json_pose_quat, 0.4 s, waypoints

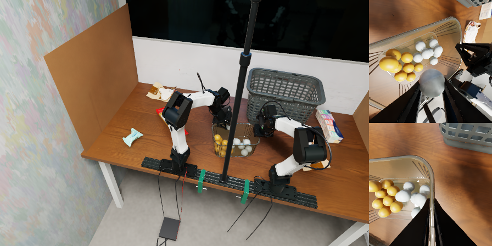R 279 -135 122, 47 26 -85, 29 -95 -14, 7. L 240 21 172, 7 -56 -82, -7 -83 56, 34. Camera -691 41 1022, 71 18 -68, 25 -97 0
{"right": {"position": [0.279, -0.135, 0.122], "rotation": [0.104, -0.953, -0.122, -0.257], "gripper": 0.007}, "left": {"position": [0.240, 0.021, 0.172], "rotation": [0.293, 0.955, -0.023, 0.043], "gripper": 0.034}}

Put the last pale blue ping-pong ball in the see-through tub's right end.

{"right": {"position": [0.280, -0.137, 0.119], "rotation": [0.098, -0.954, -0.117, -0.258], "gripper": 0.000}, "left": {"position": [0.219, -0.039, 0.148], "rotation": [0.354, 0.935, 0.008, -0.006], "gripper": 0.027}}
